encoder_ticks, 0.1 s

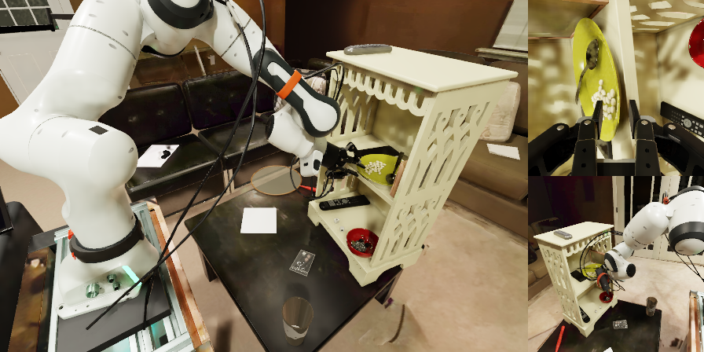R joints 40 47 -44 -106 -150 166 -78, 714 -54 430, 79 -34 -51, -47 20 -86, 32. Camera 101 -499 915, 40 70 -59, 86 -51 -2
2506,2588,1550,838,345,3933,1159,32

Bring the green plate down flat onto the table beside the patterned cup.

2503,2612,1549,861,374,3939,1149,32
